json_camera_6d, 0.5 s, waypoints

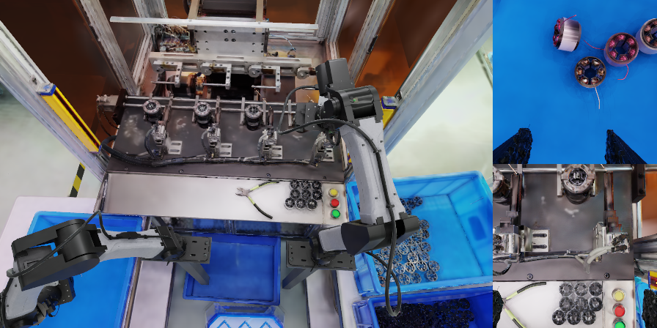R 191 -110 794, 1 -1 100, 100 7 -1, 94. L -553 359 902, -23 1 97, 95 -21 23, 51. Camera 1076, 1 -47 -88
{"right": {"position": [0.191, -0.110, 0.794], "rotation": [0.067, -0.998, -0.007, 0.998, 0.067, -0.014], "gripper": 0.094}, "left": {"position": [-0.553, 0.359, 0.902], "rotation": [-0.210, -0.977, -0.043, 0.949, -0.214, 0.230], "gripper": 0.051}}

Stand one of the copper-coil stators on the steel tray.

{"right": {"position": [0.191, -0.110, 0.794], "rotation": [0.067, -0.998, -0.007, 0.998, 0.067, -0.014], "gripper": 0.094}, "left": {"position": [-0.569, 0.370, 0.926], "rotation": [-0.139, -0.980, -0.141, 0.957, -0.170, 0.235], "gripper": 0.050}}
